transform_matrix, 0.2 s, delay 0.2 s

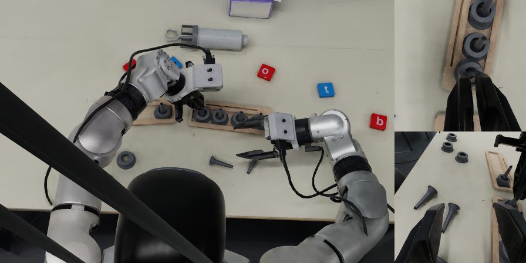R 292 -89 88, -8 93 -35, 97 15 19, 49. L 381 -7 55, 5 -50 -87, -99 -11 1, 6. Camera -77 -31 955, 40 3 -91, 7 -100 0
right matrix: -0.228 0.970 -0.080 0.292 0.328 0.154 0.932 -0.089 0.917 0.186 -0.353 0.088; gripper: 0.049
left matrix: 0.101 -0.994 0.045 0.381 -0.859 -0.110 -0.499 -0.007 0.501 0.011 -0.865 0.055; gripper: 0.006

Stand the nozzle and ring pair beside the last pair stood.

right matrix: -0.226 0.971 -0.078 0.292 0.327 0.152 0.933 -0.089 0.917 0.185 -0.352 0.088; gripper: 0.050
left matrix: 0.114 -0.993 0.041 0.375 -0.856 -0.119 -0.503 -0.007 0.504 0.022 -0.863 0.046; gripper: 0.000
